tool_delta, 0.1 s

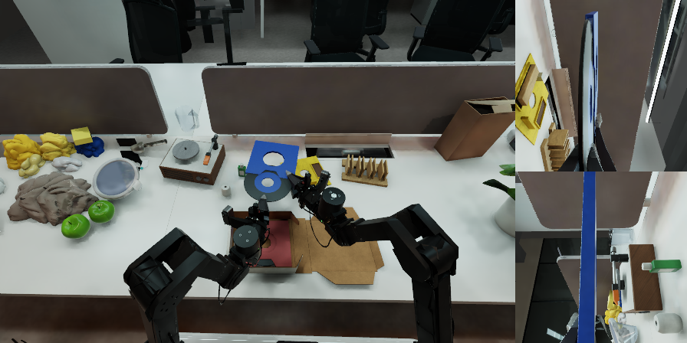R 91 661 557, -56 0 83, -1 100 -1, 8. L 7 658 462, 21 2 98, 0 -100 2, 3. Camera 819, -1 75 66, 100 2 0

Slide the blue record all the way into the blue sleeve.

R500500500500500500492 L499501533500499500497
